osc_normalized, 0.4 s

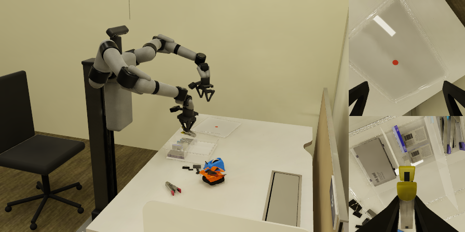R 389 -3 146, -8 15 -98, 35 93 12, 17. L 362 413 196, 0 0 -100, -71 70 0, 89. Camera 943 -1638 850, -34 88 -34, 93 36 0

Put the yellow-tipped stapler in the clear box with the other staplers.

[-0.119, 0.343, 0.011, 0.034, -0.039, 0.173, 0.93, 0.000, 0.000, 0.000, 0.000, 0.000, 0.000, -0.98]
